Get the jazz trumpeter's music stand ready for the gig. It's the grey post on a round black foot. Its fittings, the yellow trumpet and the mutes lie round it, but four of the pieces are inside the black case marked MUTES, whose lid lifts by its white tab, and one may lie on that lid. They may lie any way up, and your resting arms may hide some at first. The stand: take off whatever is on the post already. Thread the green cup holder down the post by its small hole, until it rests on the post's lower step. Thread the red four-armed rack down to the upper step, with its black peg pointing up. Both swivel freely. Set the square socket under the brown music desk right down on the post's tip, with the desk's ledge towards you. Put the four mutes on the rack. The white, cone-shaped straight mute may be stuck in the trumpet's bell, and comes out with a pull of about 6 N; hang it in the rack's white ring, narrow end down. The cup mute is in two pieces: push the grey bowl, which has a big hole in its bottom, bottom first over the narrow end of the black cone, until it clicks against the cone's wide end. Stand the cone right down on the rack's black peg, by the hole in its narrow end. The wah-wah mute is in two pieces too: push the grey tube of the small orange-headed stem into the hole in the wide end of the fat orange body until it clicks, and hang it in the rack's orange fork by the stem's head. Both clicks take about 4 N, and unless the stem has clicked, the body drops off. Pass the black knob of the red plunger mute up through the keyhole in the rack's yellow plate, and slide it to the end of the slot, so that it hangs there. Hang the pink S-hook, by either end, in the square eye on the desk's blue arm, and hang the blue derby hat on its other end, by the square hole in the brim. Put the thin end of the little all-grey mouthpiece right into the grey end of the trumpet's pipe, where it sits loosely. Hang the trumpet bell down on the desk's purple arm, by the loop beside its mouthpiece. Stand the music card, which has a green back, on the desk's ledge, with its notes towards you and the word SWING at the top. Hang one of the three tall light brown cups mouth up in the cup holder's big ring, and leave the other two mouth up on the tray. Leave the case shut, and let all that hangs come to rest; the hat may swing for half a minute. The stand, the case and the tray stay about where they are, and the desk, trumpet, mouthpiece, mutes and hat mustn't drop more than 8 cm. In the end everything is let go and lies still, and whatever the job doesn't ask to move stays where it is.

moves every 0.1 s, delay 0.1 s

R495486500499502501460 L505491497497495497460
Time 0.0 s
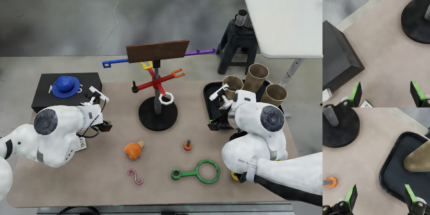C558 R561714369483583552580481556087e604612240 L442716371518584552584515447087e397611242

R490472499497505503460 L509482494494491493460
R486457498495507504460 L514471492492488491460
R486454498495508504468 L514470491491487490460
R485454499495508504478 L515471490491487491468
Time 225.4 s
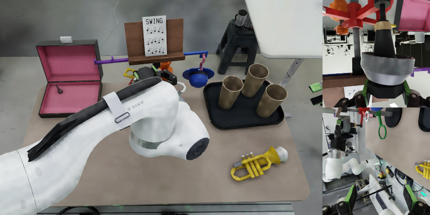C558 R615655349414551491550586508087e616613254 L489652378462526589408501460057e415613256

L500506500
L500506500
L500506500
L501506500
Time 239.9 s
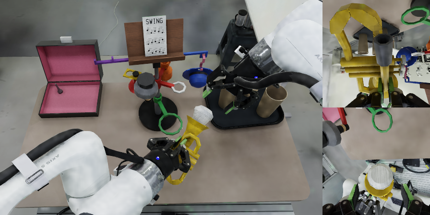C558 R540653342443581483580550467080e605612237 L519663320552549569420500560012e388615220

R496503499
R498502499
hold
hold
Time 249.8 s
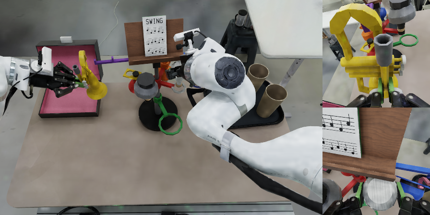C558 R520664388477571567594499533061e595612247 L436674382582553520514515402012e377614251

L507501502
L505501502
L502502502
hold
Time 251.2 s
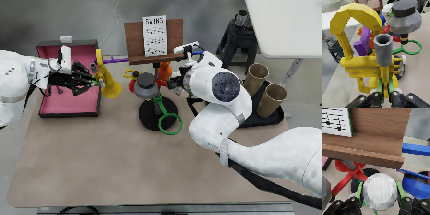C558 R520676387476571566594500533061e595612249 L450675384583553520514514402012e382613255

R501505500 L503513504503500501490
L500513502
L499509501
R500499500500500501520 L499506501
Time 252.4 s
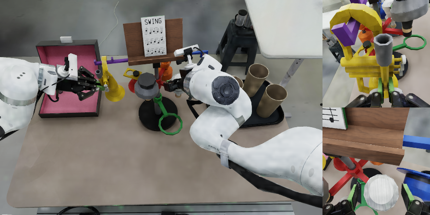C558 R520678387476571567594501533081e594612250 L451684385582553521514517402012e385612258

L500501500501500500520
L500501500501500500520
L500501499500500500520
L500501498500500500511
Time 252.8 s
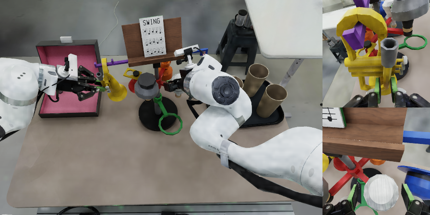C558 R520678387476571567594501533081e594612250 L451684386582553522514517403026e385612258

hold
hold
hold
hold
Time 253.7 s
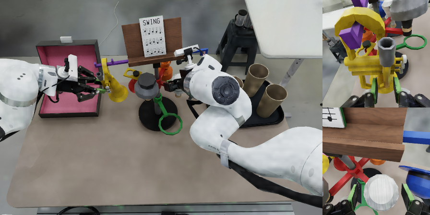C558 R520678387476571567594501533081e594612250 L451684385582553522514517403032e385612258

hold
hold
hold
hold
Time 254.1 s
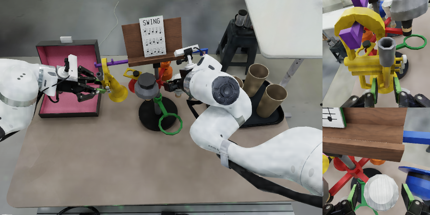C558 R520678387476571567594501533081e594612250 L451684385582553522514517403032e385612258

hold
hold
hold
hold
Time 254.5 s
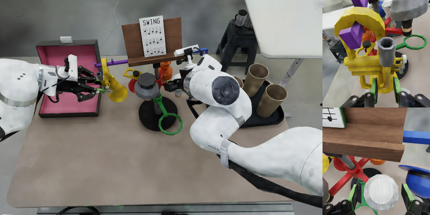C558 R520678387476571567594501533081e594612250 L451684385582553522514517403032e385612258

hold
hold
hold
hold
hold
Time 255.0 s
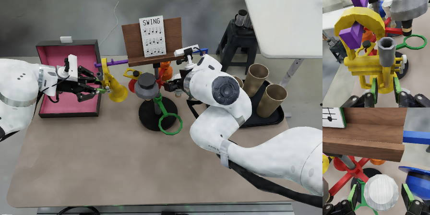C558 R520678387476571567594501533081e594612250 L451684385582553522514517403032e385612258

hold
hold
hold
hold
hold
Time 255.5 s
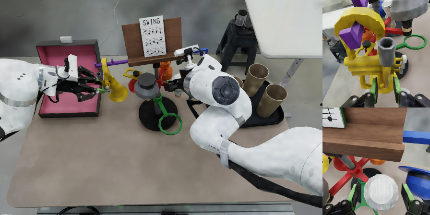C558 R520678387476571567594501533081e594612250 L451684385582553522514517403032e385612258

hold
hold
hold
hold
hold
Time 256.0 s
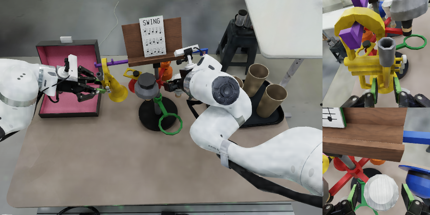C558 R520678387476571567594501533081e595612249 L451684385582553522514517403032e385612258

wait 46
R503492493 L492495498
R505485486 L483490496
R511479479499499498500 L474486495500500501500
R515479477498497496500 L471487495500501502500
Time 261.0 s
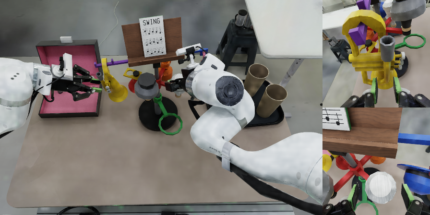C558 R521674384476571567594500534081e596612245 L446681385582553522515518403032e383613256

R524487486497494493460 L472498503499500508500
R528494492496491490460 L472508510498500512500
R531502498494488488460 L474513515498500514505
R530502497494486488460 L474511515498500512505
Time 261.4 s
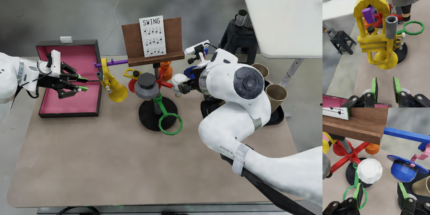C558 R532669378479576561589490544063e600612237 L434682386575563522512519403033e382613255

R529505498494486490467 L472510515498500511500
R528509500494486491477 L472511515497500511500
R527513503493485491487 L473511517497500510500
R526513506493484492500 L474510517498500509500
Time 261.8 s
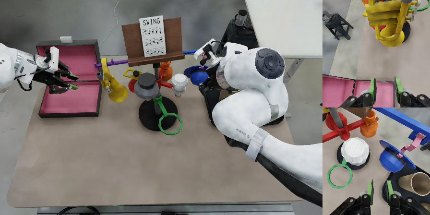C558 R545672378480585549576482563026e604612238 L422687393563575520510517402037e390613262

R525515508493484494500 L473510517498500508500
R525516509493484495500 L474511517497500507500
R525516509493483495500 L476511518497501506500
R525516510494483495500 L476511519498501506500
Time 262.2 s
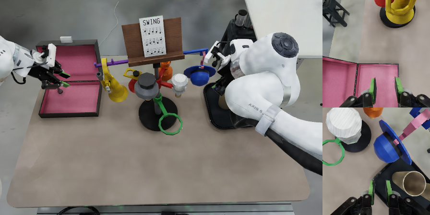C558 R556679380478591535556482581024e606611244 L410692399553583517509515401037e400615272

R526515512495484496500 L475511519498501505500
R526515513495484497500 L476511518498501504500
R526514513495484498500 L477513518498501503500
R526514513495485498500 L478513519498501502500
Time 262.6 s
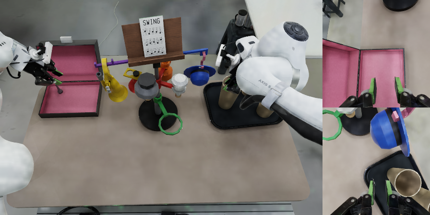C558 R568686385476595522533486593024e605612253 L399697406547587514507512401037e408621285

R527513514495485498500 L478514519497502501500
R527512514496485498500 L478514519497502501500
R527510515497485499500 L479515519498502501500
R527510514497486499500 L479515518498502500500
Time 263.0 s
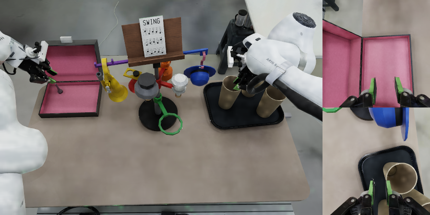C558 R579692390475596511510492599024e603614264 L389704414545589510505508400037e408630299

R515518511498491499500 L479516517497502499500
R503527508499495499500 L479517518497502499500
R496520503 L481517518498502498500e476528524
R500505502 L481517517498502498500e473529522
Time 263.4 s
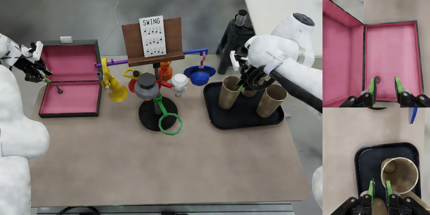C558 R584700394475597505497494600024e601616271 L380712420546589505504504400037e402641309

R502496500 L489509510
R502499499 L493509509499502499500
R501502500 L494510509499502498500
L488514510498501498500
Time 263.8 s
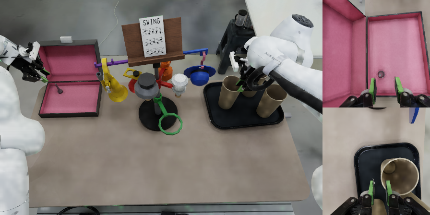C558 R584700394475597505497494600024e601616272 L374717424548588503502502400037e394648315

L492508507
L504505504
L508507502
L504512501500501500500
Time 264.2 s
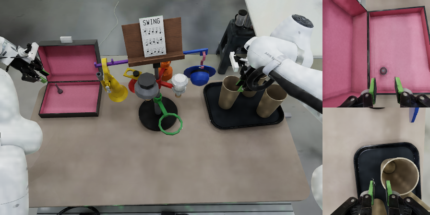C558 R584700394475597505497494600024e601616272 L372721426549587501502500400037e390655318

L502509502
L504507502
L504507502
L504507502
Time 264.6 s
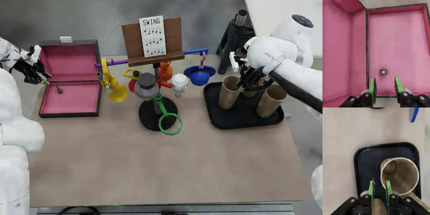C558 R584700394475597505497494600024e601616272 L373724427549587501501500400037e391656319

L503506502
L503504502
L502502501
L502501501
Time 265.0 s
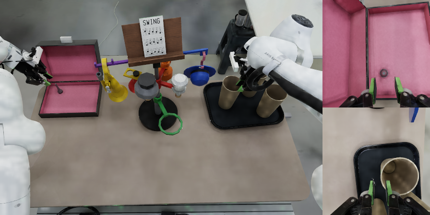C558 R584700394475597505497494600024e601616272 L373726427549587501501500400037e391656319

hold
L502500501
L502500501
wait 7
R499509502 L503509500
R498516503 L506516501
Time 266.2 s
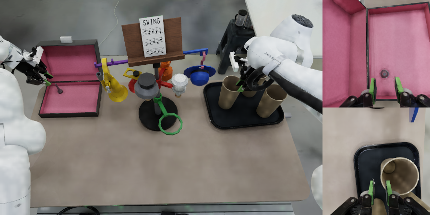C558 R584701394475597505497494600024e601616272 L374726427549587501501501400037e392656319

R497519504500501501500 L508518502
R498509502 L505508502
R498505501 L503504500
R497507500 L503505500
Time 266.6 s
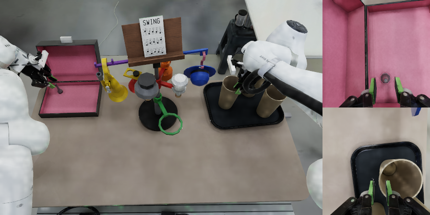C558 R583706395475597505499494600024e600617274 L376732428549587501501500400037e394657320

R496509500 L504507500
R497508501 L504506501
R498503500 L502503500
R498504500 L502504500
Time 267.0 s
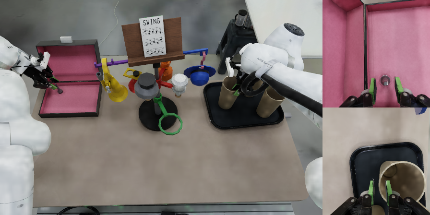C558 R582709395475597505498494600024e600617275 L378734427549587501501500400037e395657320

R498506500 L504505500
R497508500 L505506501
R498505500 L503504501
hold
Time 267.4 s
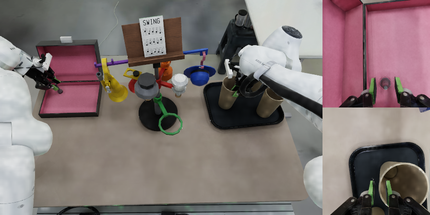C558 R582712395475597505498494600024e600617276 L379736428549587501501500400037e396657320

R499499500500499500475 L499500500500500499464
R499499500500499500475 L500499500500500499464
R499500500500500500478 L500500500500500499467
R500500500500500500488 L501500500500500500477
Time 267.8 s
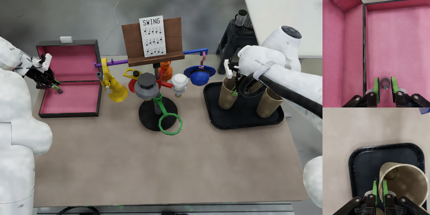C558 R582712395475597505498494600005e599617276 L379736428550587501501501400014e395657320

R500500499500500500495 L500500500500500500487
R500500500500500500495 L500500500500500500492
R500500500500500500495 L500500500500500500492
R500489500 L500490500500500500492
R500479500 L500480500
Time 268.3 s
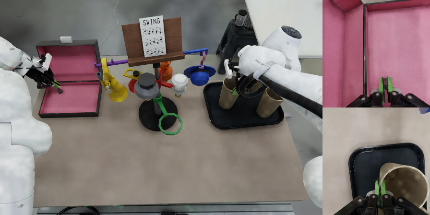C558 R581711395475597505498494600005e600617275 L379736428550587501501501400009e395657320

R497466494 L500466499
R495464488499499500495 L499460498
R490471480499498499495 L499475499
R487479477500497499495 L500494499
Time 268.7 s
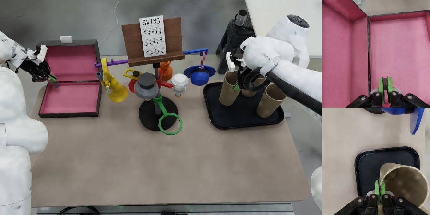C558 R580699392474597505497494600005e601615270 L379722428550587501501501400009e394654318

R484484475500497499495 L501506500
R485483474500497499495 L501502501
R486482475500497498495 L500498500
R484482475500496499495
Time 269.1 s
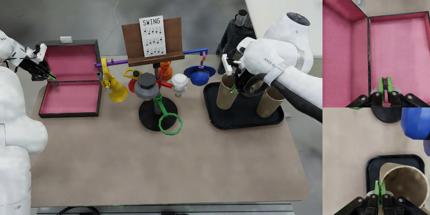C558 R573691382475597503491495599005e603613262 L379723428550587501501501400009e393654318

R483482476500496499495
R484482476500496499495
R483482477501495499495
R482483477501495499495
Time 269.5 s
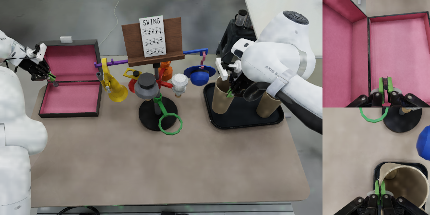C558 R565683372476597502484494599005e605612254 L379722428550587501501501400009e393654318

R482483478500494499495
R481483478500494499495
R479483481501493499495
R478483481501492499495
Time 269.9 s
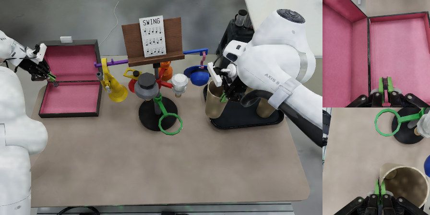C558 R557676363476597500475494597004e607611248 L379722428550587501501501400009e393654318

R476485482501490499495
R475486484501489499495
R473489487501487499495
R471491489501485499495
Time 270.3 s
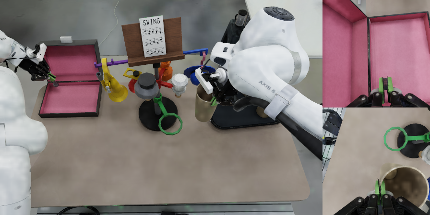C558 R546670355477597498459493591004e606611246 L379722428550587501501501400009e394654318

R469496493501484500495
R467499495502483501495
R468504497502482501495
R472506499502484500495
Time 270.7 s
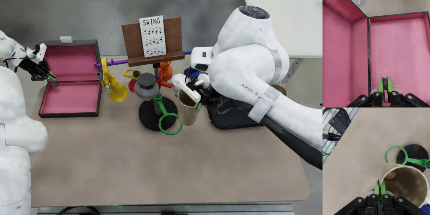C558 R532669351478597494438490578004e603611250 L379722428550587501501501400009e394654318

R483505501501491500495
R488505502502493501495
R489506501502492501495
R487509501501494500495
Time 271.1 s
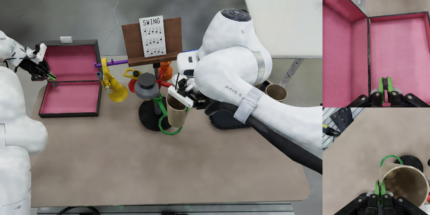C558 R525672351478597493426488566004e600612253 L379722428550587501501501400009e394654318

R492505502501497500495
R497503504
R499503504
R498506505
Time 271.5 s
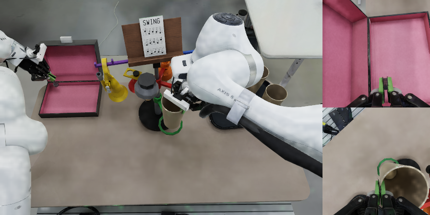C558 R522675352478597493423488563004e599612255 L379722428550587501501501400009e394654318

R497506505
R497505505
R498505505
R498504504
